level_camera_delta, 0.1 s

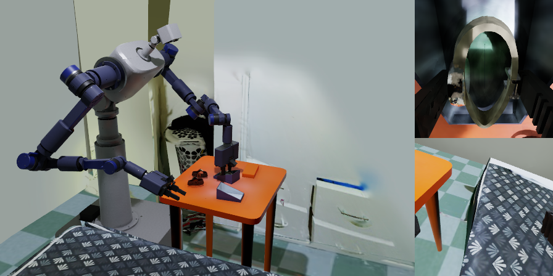R -111 745 1378, 88 37 -31, -22 -27 -94, 82. L 94 828 1756, -1 100 0, -61 -1 -79, 46. Camera 858, 0 34 94, 100 0 0

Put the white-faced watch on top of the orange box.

R500499498500500500500 L500462500500500500501
